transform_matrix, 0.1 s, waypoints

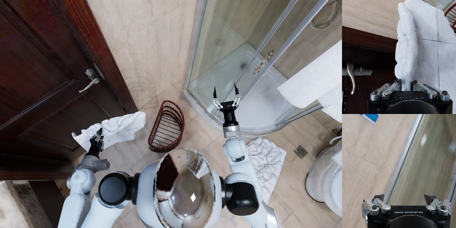R 459 -202 1117, 95 19 24, 9 -93 37, 85. L 261 398 919, 85 4 -52, -50 -21 -84, 16. Camera 43 35 1954, 30 0 -95, 5 -100 1
right matrix: -0.294 0.091 0.952 0.459 0.327 -0.926 0.189 -0.202 0.898 0.367 0.242 1.117; gripper: 0.085
left matrix: 0.144 -0.504 0.852 0.261 -0.977 -0.210 0.041 0.398 0.158 -0.838 -0.522 0.919; gripper: 0.016

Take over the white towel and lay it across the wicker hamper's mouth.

right matrix: -0.226 0.238 0.945 0.473 0.595 -0.734 0.327 -0.151 0.771 0.636 0.024 1.069
left matrix: 0.072 -0.561 0.825 0.325 -0.980 -0.194 -0.046 0.296 0.186 -0.805 -0.564 0.881; gripper: 0.010
